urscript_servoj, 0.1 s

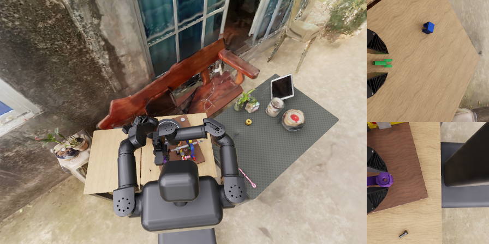R joints -91 -7 99 -95 -7 -3 86, 289 93 115, -22 -9 -97, 0 100 -9, 22. L joints -97 6 -150 -58 -140 -78 82, 432 347 68, -47 53 -71, 76 66 -1, 29. Camera -93 -20 1300, 49 -3 -87, -9 -100 -2
servoj([-1.5893, -0.1238, 1.7336, -1.6528, -0.1202, -0.0521, 1.5076]) # right
rq_move(195) # right
servoj([-1.6874, 0.1064, -2.6117, -1.0164, -2.4503, -1.3588, 1.4329]) # left
rq_move(177) # left

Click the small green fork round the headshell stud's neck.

servoj([-1.5944, -0.1263, 1.7371, -1.6522, -0.1216, -0.0556, 1.5072]) # right
rq_move(255) # right
rq_move(179) # left
